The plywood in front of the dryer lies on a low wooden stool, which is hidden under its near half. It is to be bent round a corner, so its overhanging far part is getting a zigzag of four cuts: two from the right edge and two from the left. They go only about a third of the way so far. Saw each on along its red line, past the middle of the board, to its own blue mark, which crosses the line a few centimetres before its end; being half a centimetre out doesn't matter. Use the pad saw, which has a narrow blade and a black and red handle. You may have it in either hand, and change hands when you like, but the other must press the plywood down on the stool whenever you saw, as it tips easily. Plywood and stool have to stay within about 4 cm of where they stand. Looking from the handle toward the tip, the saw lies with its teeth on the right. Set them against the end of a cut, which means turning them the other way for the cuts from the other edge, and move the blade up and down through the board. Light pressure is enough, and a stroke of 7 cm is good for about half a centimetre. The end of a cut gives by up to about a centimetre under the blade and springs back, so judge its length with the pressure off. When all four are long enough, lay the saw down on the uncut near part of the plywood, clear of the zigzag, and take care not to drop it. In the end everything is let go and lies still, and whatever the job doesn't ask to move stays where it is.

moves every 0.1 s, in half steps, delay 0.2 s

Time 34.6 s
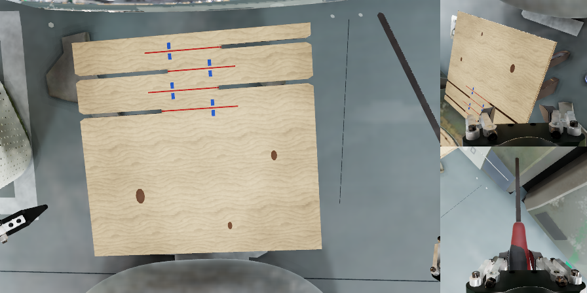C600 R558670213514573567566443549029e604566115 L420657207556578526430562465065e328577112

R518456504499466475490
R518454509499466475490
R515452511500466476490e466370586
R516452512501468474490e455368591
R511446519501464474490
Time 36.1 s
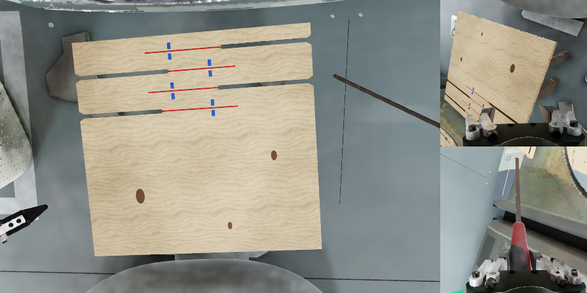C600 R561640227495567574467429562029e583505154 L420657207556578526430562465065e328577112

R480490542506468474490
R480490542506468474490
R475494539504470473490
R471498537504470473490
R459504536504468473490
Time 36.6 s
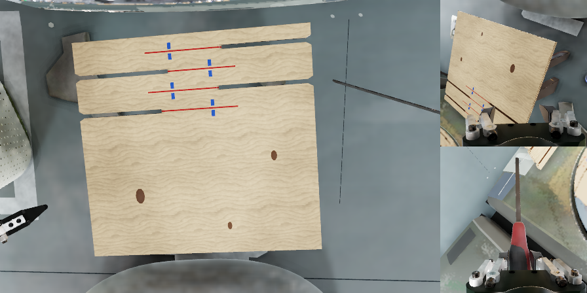C600 R556639236489566574437437546029e573503165 L420657207556578526430562465065e328577112

R455508534504470473490
R442516530502470472490
R434520528502470472490
R425522527501470474490
R428524526500472476490
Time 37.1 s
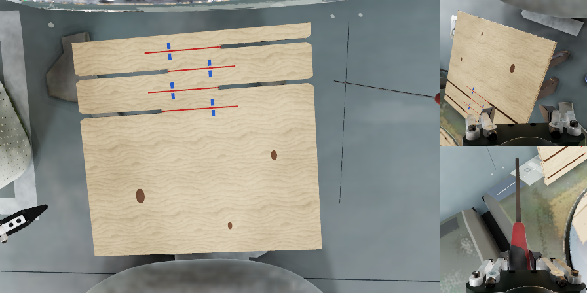C600 R546642243486567573415454526029e559503178 L420657207556578526430562465065e328577112

R448516517501480483490
R456512514502482486490
R461514512502484486490
R458514513502484486490e467510518
R465510512502488487490e481506511
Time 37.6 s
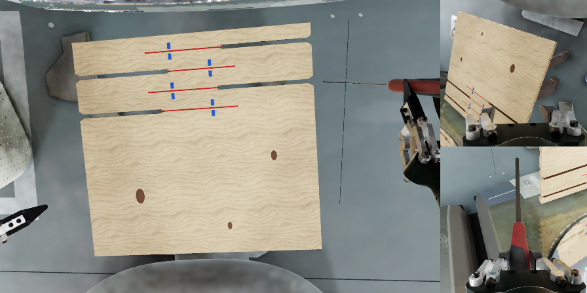C600 R534646247484569571406469510029e545506188 L420657207556578526430562465065e328577112

R478504509501494494490
R481504508500494496490
R484506506501494494490
R481506507501492494490e506506501
R484504506502494496490e511506501
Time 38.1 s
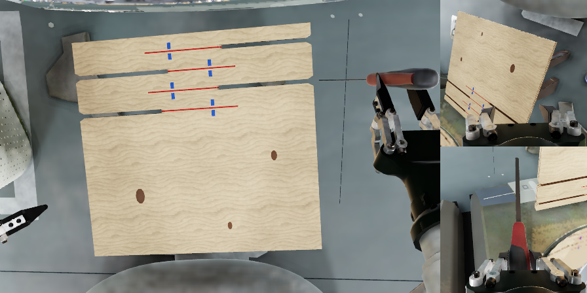C600 R527649249484570569403478500029e540507191 L420657207556578526430562465065e328577112

R485504508502496496490
R486506507500496496490
R486502507502496496490
R492500503e514504498
hold
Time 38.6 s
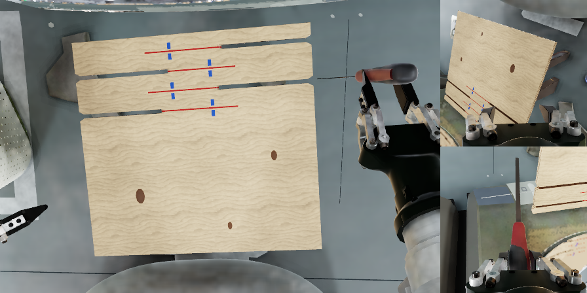C600 R523650250484571569402482495029e540508191 L420657207556578526430562465065e328577112

hold
hold
hold
R497502501 L506506501505508503500
R498504499 L513510502511516505500
R498504499 L525514499515524505500
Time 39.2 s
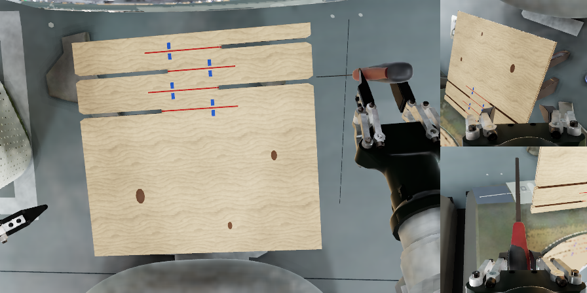C600 R522650250484571569402482495029e542509191 L420657207556578527429562467065e328578112

R497504501 L529518500518528509500
R497504501e529506494 L531520499520530509500
Re533508491 L531518499520530509500e506512520
R499502502 L529520498518530509500e501502525
R497504501 L526522497520530509500
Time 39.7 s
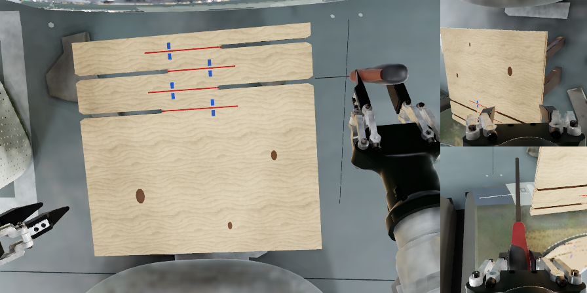C600 R522651250484571569402483494029e545510190 L426661208556579527420559494065e331585114

R496506500 L528522498520530509500
R497504501e529510494 L531522495517530510500
R497504501e537512491 L531520499518530509500e502500532
R499504502 L531520499518530509500e498490537
R497506501 L522522500519530511500
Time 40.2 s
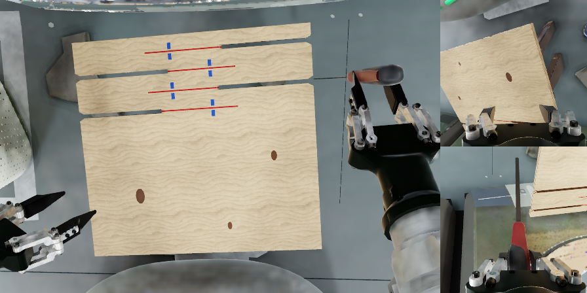C600 R521652250484571569402483494029e549512190 L433665208556579526417549527065e332588118

R496506500 L528522498519530511500
R496506498e533516491 L530522497520530509500
R496504500e544518487 L530520497520530509500e503496535
R497504501 L528522498517530510500e501490540
R497506501499502502490 L526522497519532511500
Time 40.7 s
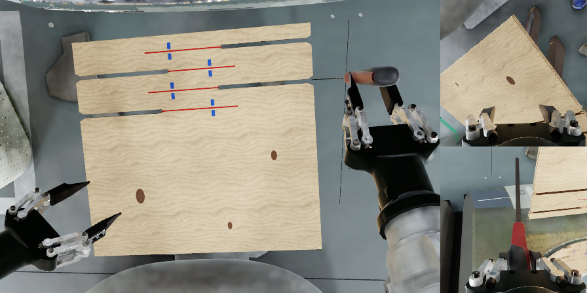C600 R520653249484571569402483494029e553514189 L439669209555579526424535555065e333589124

R497506501e528516491 L529522498520530509500
R497506501e536520488 L530522497520530509500
R497504501 L529520498520530509500
R497504501 L527520499517530510500e509496537
R497504501e532520489 L523520498515524510500e507494537
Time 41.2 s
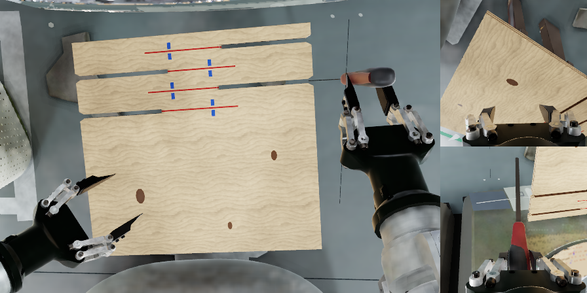C600 R519655249484571569402482495029e560518187 L446674209555579526440515578065e335589132

R497504501e541526484 L516520499514520507500
L504534491505512503500
R499502502502502501490 L493540492
Re531522486 L488536492499502502500
R498504499e541526479 L488530488
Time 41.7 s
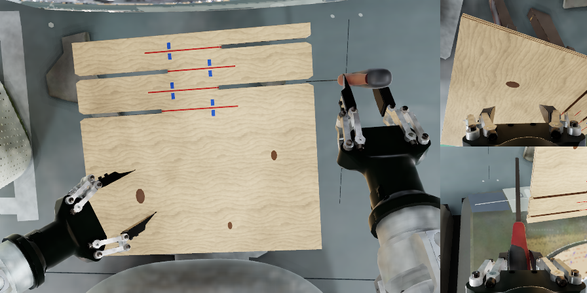C600 R519656249484571569402482495029e566522185 L450679209555579526456501590065e336589138

L489524490
L486522487
Re527518484 L491514491
R499502502e536526480 L493514492
L492514494e497492505
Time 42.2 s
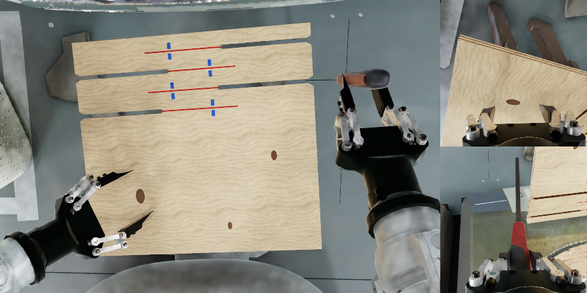C600 R518656249484570569402483495029e571526182 L447685207555579526457500590065e336589137

R499500502 L489518490e496490503
Re528524482 L484522488
Re535528477 L484524488
L484522488
L484522488497498505500
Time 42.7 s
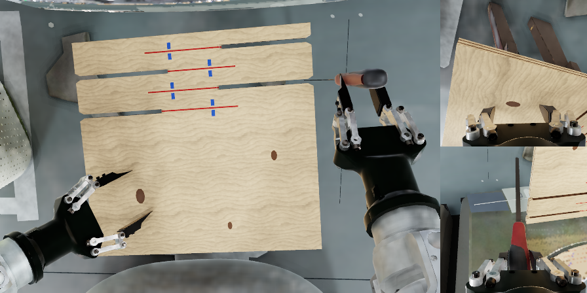C600 R518657249484570569402482495029e576529180 L447685207556578527457500590065e336588138

L484522488497498505500
L484522488496500505500
L484522488496500505500
L484522488496500505500
L484522488497498505500
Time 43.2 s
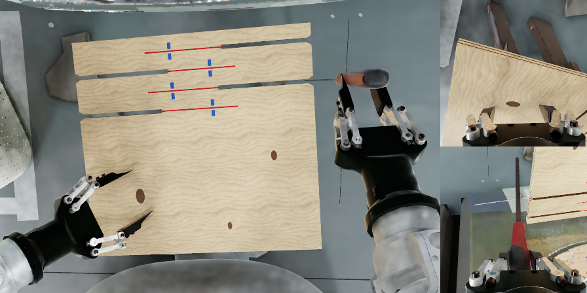C600 R518657249484570569402482496029e578531178 L447685207557578527457500590065e336588137

L484522488497498505500
L484522488496500505500
L484524488496500505500
L484524488496500505500
L484522488495500506500
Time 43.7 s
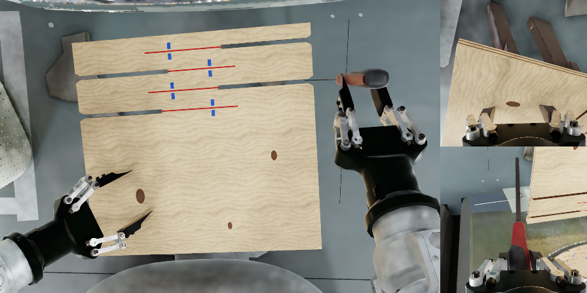C600 R518657249484570569402482496029e579531178 L447685207557578527457500590065e335588137

L484522488495498506500
L484522488497498505500
L484522488497500505500
L484522488496500505500
L484522488496500505500
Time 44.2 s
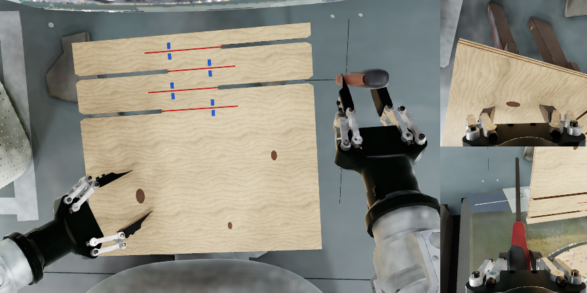C600 R518657249484570569402482496029e579531178 L447685207557578527457500590065e336588137

L484524488496498505500
L484522488496498505500
Re479484517 L485522489496500505500
Re457470530 L485522489497500505500
Re443462537 L484522488497500505500
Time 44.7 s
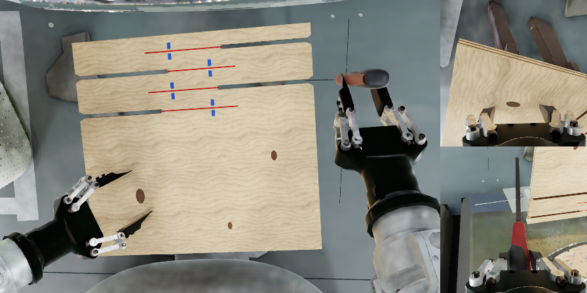C600 R518657249484570569402482496029e579531178 L447685207557578527457500590065e335588137

Re438462537 L484522488496500505500
Re431462538 L484522488496498505500
R504498502e424460539 L484522488496498505500
R505496504e418462538 L484522488497500507500
R505496504e412464536 L485522489497500507500
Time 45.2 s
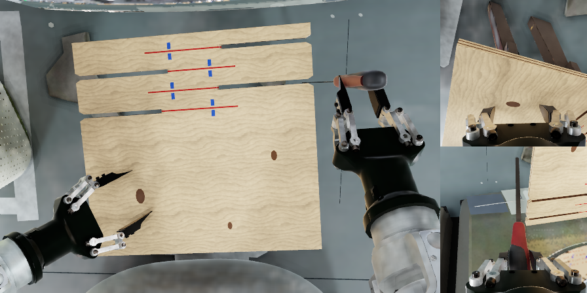C600 R518657248484571569402481496029e567524185 L447685207557578527457500590065e335588137

R506494505e432472527 L485522489496500505500
R506494505 L484522488496498505500
R505494504 L484524488496498505500
R501496503 L484522488497500505500
L485522489497500505500
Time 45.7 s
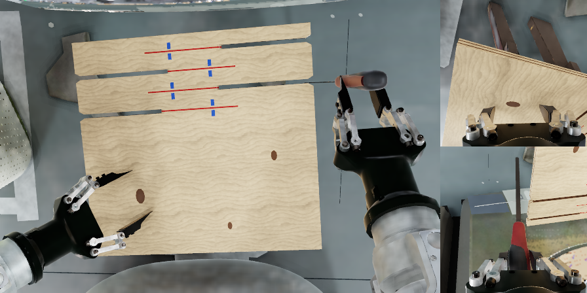C600 R518657248484571569402482495029e557520190 L447685207557578527457500590065e336588137

L484522488496498505500
L484522488496498505500
L484522488496500505500
L485522489497500505500
L485522489497500505500
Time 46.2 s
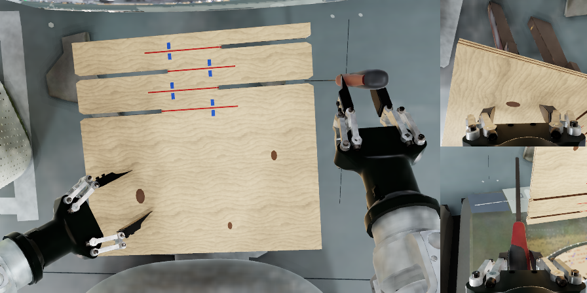C600 R518657249484570569402482496029e555519190 L447685207557578527457500590065e335588137

R488500501500502500490 L484524488496498505500
R475502501 L482526487496498505500
R452506499e519530502 L480528486496500505500
R440508496e520536505 L480530486497500507500
R430508493 L480530486497498507500
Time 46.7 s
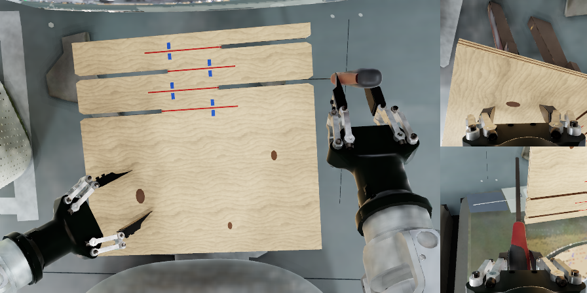C600 R515657249485570570401483496029e555520191 L447685207557578527457500590065e335588137

R424508493 L480528486495498506500
R418508492e493546519 L480528486495498506500
R444504496e517542506 L480530486495500506500
R448504498 L481530484495500506500
R442506497 L480528486495498506500
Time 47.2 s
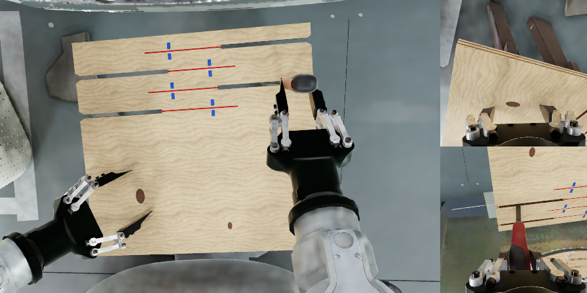C600 R499659247485570569402483496029e554529195 L447685207557577527457500590066e335588137

R419508493e471544524 L480528486495498506500
R442504497e498544510 L480528486497498507500
R445504499 L480528486497500507500
R438506500 L481528484495500506500
R440506496e482542514 L481530484495500506500
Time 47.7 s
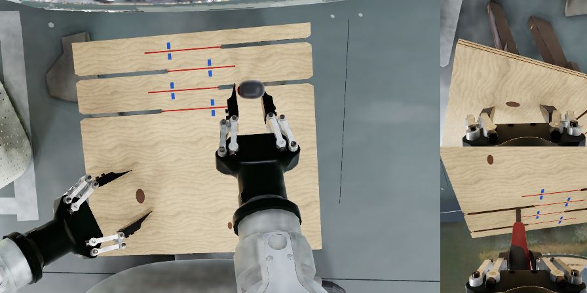C600 R486661246485571569402483496029e552537198 L447685207557577527457500590066e335588137

R472472498e523518493 L480530486495498506500
R502440501 L480530486495498506500
R506420505 L480528486495498506500
R504448502e547492476 L480528486495498506500
R506448501e553502472 L480530486495500506500
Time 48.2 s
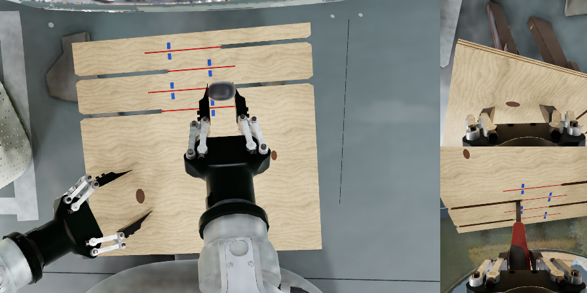C600 R479656246485571569402483496029e552539198 L447685207557577527457500590066e335588137

R509438500 L480530486495500506500
R507420503 L480528486497498507500
R504444502 L478528485497498507500
R504446502e537492473 L481528484495498506500
R509438500e541490469 L481530484495500506500
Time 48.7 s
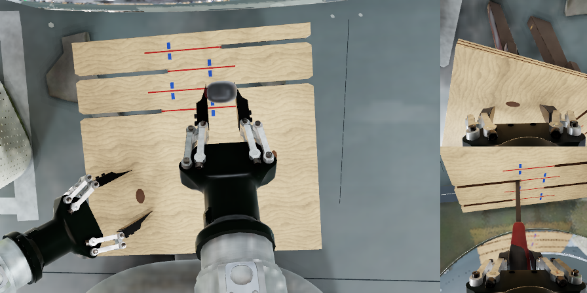C600 R481640246485571569402483496029e563532190 L447685207557577527457500590066e335588137

R509420504 L480530486495500506500
R505442504 L480528486495500506500
R495504502 L480528486495498506500
R487554498 L478530485495498506500
R484576497 L481530484495498506500
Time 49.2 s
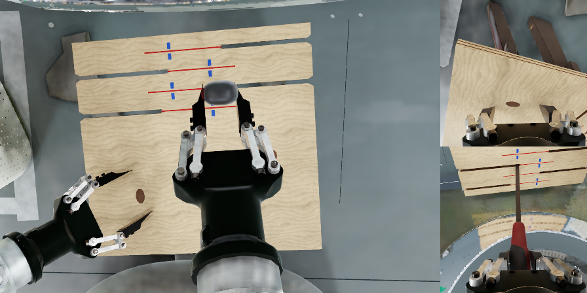C600 R482627246485570570402482496029e570528185 L447685207557577527457500590066e335588137

R487554498 L481528484497498507500
R487554498e485552522 L480528486497498507500
R485564499e485566522 L481530484495500506500
R484576497 L481530484495500506500
R488548503 L480530486495500506500
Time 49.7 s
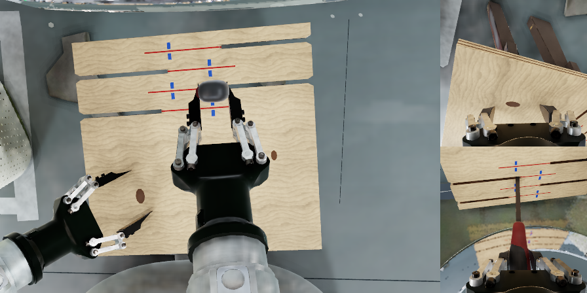C600 R478641246485570570402482496029e564537191 L447685207557577527457500590066e335588137

R488550501 L480528486495500506500
R484562501e486570511 L480528486495498506500
R484578497e487584509 L481530484495498506500
R489554499 L480530486495498506500
R498490504 L480528486497500507500
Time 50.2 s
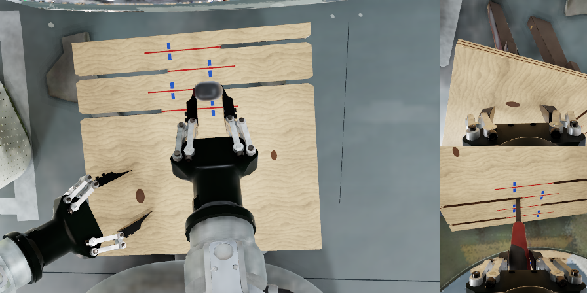C600 R475657245485570569402482496029e560550195 L447685207557577527457500590066e335588137

R503442504 L481528484497500507500
R506420505e542474478 L481528484495498506500
R506446501e536496480 L478530485495498506500
R506446501 L480530486495498506500
R508434502 L481528484495500506500
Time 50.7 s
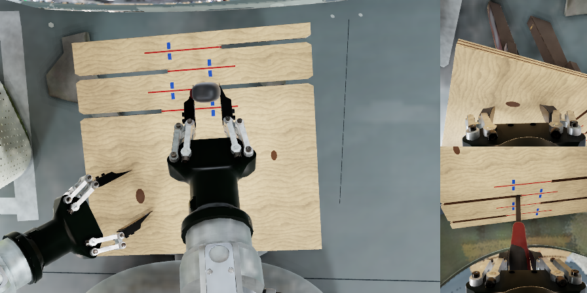C600 R475653246485571569402483496029e563552194 L447685207557577527457500590066e335588137

R507420503 L481528484497500507500
R505444503 L480528486497500507500
R505446503 L480530486495498506500
R506434501 L480530486495498506500
R507418503 L481530484495498506500
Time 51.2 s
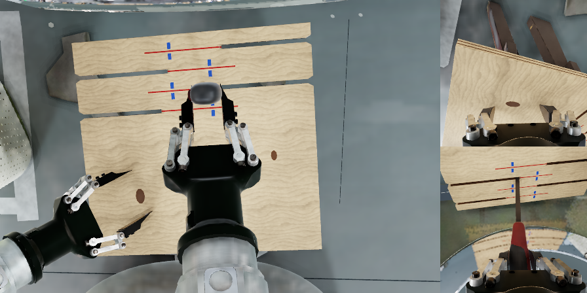C600 R477639246485571569402483497029e569546189 L447685207557577527457500590066e335588137

R505444503 L481528484495498506500
R496504503 L480528486495498506500
R489554499 L480530486495500506500
R484578497 L481528484495500506500
R487556498 L480528486497498507500
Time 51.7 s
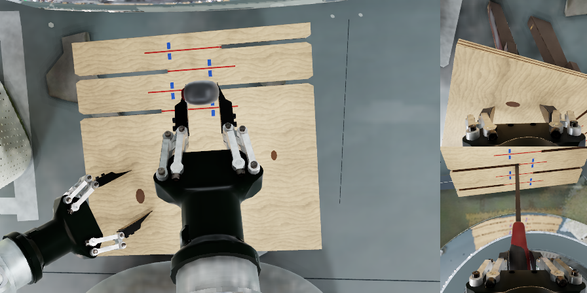C600 R477629246485570570402482496029e572541186 L447685207557577527457500590066e335588137

R487554498 L480528486497498507500
R485562499 L481528484495500506500
R484578497 L481530484495500506500
R487556498 L480530486495500506500
R489554499 L480528486495498506500
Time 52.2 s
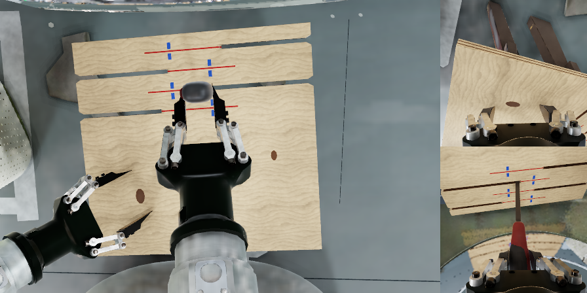C600 R474645246485570570402482497029e565550192 L447685207557577527457500590066e335588137

R485562499e478554509 L480528486495498506500
R484578497e473562511 L480530486495498506500
R489554499 L480528486497500507500
R496492503 L481528484497500507500
R505444503 L481530484495498506500
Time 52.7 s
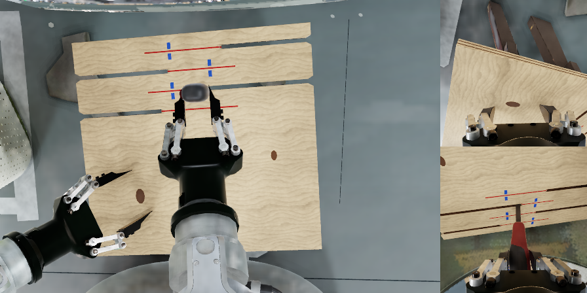C600 R471660245485571569402482497029e560559195 L447685207557577527457500590066e335588137

R507420503 L480530486495498506500
R506446501 L480528486495498506500
R506446501 L481528484495500506500
R509438500 L481530484495500506500
R506420505e532470480 L480530486497498507500
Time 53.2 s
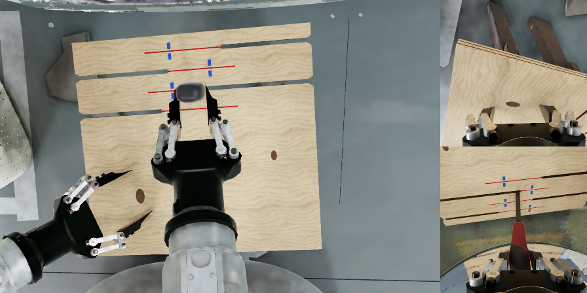C600 R471650245485570569402482496029e562554194 L447685207557577527457500590066e335588137

R505444503e523484484 L480528486497498507500
R505444503 L481528484495498506500
R510436502 L481530484495500506500
R509420504 L481530484495500506500
R507444503 L480530486495500506500
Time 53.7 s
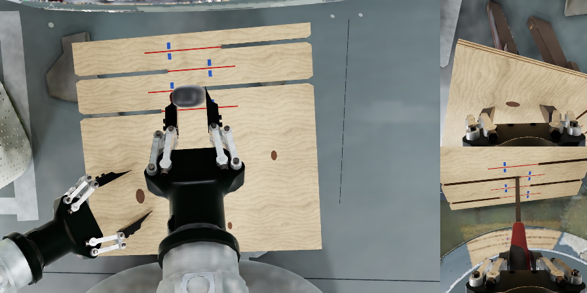C600 R473637245485571569402483496029e568548190 L447685207557577527457500590066e335588137

R496504503 L480530486495498506500
R489554499 L480528486495498506500
R484578497 L481528484495498506500
R488554497 L481528484495500506500
R487554498 L481528484495500506500
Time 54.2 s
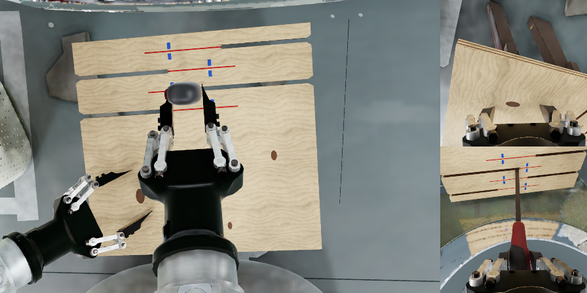C600 R473631246485570570402482496029e569546189 L447685207557577527457500590066e335588137

R485562499 L480528486497498507500
R485578495 L480530486497498507500
R489554499 L481530484495500506500
R489554499 L481530484495500506500
R485564499 L480530486495498506500
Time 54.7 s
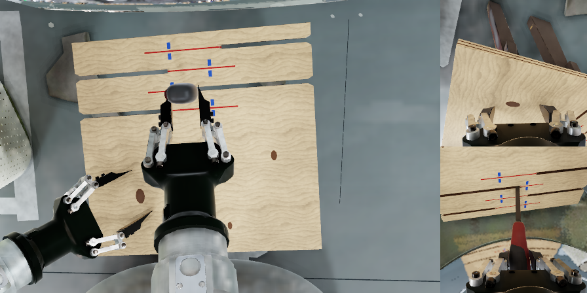C600 R470648245485570569402482496029e562555194 L447685207557577527457500590066e335588137

R484578497 L480528486495498506500
R487554498 L481528484495498506500
R497494501 L481530484495500506500
R505444503 L480530486495500506500
R507422503 L480528486495498506500
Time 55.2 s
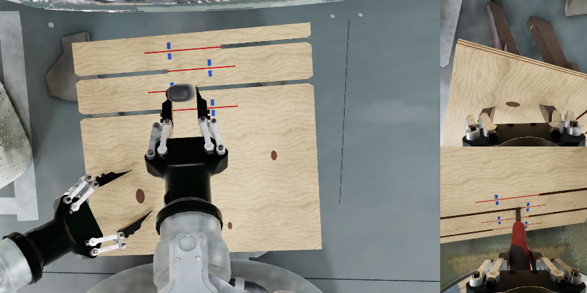C600 R467661245485571569402482497029e556563196 L447685207557577527457500590066e335588137

R505446503 L479528483497498507500
R506446501 L481528484497498507500
R509436500 L481530484495500506500e500496504
R509420504 L480530486495500506500e500494504
R505446503 L480530486495500506500
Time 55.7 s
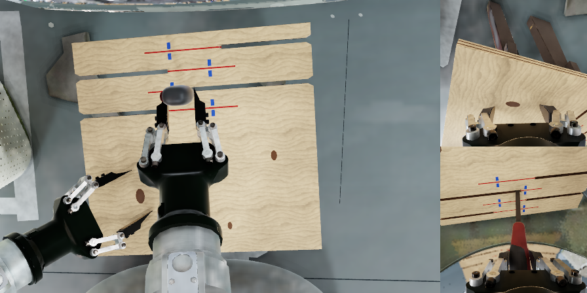C600 R468647245485571569402483496029e561554195 L447685207557577527457500590066e335588137

R505446503 L481528484495498506500
R509436500 L479530483495498506500
R507418503 L481530484495498506500
R505444503 L480528486497500507500
R496504503 L480528486497500507500
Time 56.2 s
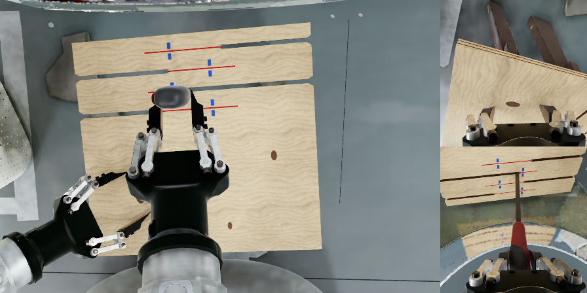C600 R470631245485571569402483496029e565547192 L447685207557577527457500590066e335587138

R491554500 L481528484495500506500
R486578498 L481530484495498506500
R490556498 L478530485495498506500
R490554498 L481528484495498506500
R488562501 L481528484495500506500
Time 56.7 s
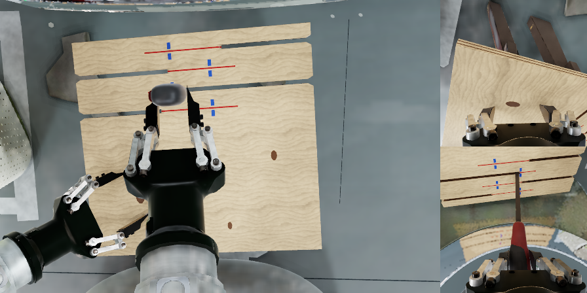C600 R469636245485570569402482496029e564549193 L447685207557577527457500590066e335587138

R488580497 L480528486497500507500
R492554498 L480530486497500507500
R492554498 L481530484495498506500
R488562501 L481528484495498506500
R490580498 L481528484495498506500
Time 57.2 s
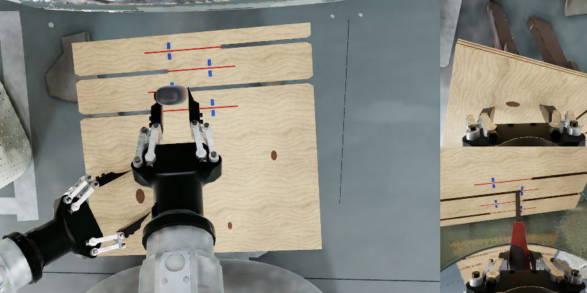C600 R466650245485570569402482496029e558557196 L447685207557577527457500590066e335587138

R492554498 L481530484495500506500
R502494501 L481530484495500506500
R508444502 L480528486497500507500
R514422504 L481528484497498507500
R510446502 L481528484495498506500
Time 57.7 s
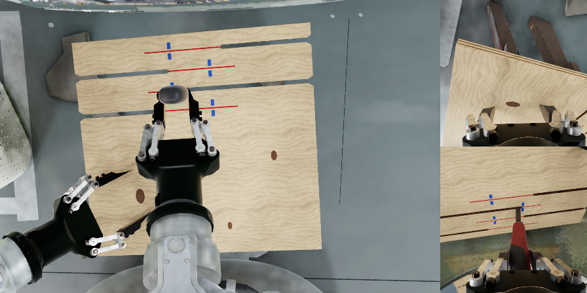C600 R465658244485571569402483496029e555562197 L447685207557577527457500590066e335587138

R510448502 L481530484495498506500
R513438500 L481530484495500506500
R514424504 L481530484495500506500
R510444502 L480530486495500506500
R516458503 L481528484495500506500
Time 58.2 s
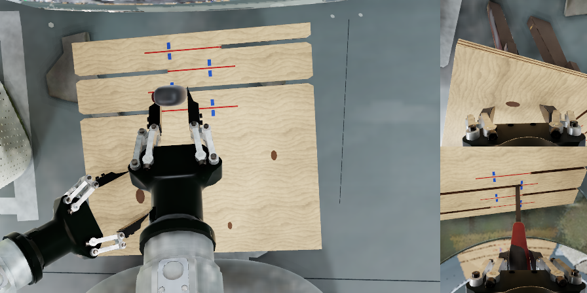C600 R467643245485571569402483496029e561553195 L447685207557577527457500590066e335587138

R522466501 L481528484495498506500
R522466504 L481530484495498506500
R518472504 L481530484495498506500
R514478502 L481528484497500507500
R513482502 L481528484497500507500
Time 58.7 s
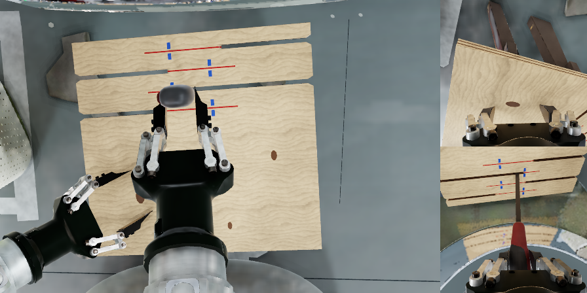C600 R471634245485571569402483496029e566547191 L447685207557577527457500590066e335587138

R510484502 L481530484495498506500
R510484502 L479530483495498506500
R510486502 L481530484495500506500
R508486502 L481528484495500506500
R505490503 L480528486495498506500
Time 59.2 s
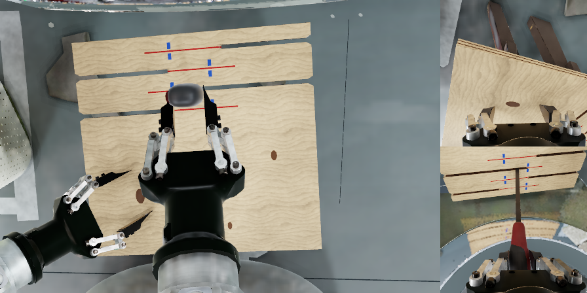C600 R474630245485571569402482496029e570545189 L447685207557577527457500590066e335587138

R504492502 L480530486495498506500
R502496501 L481530484495500506500
L481528484495500506500
L480528486495498506500
L480530486495498506500
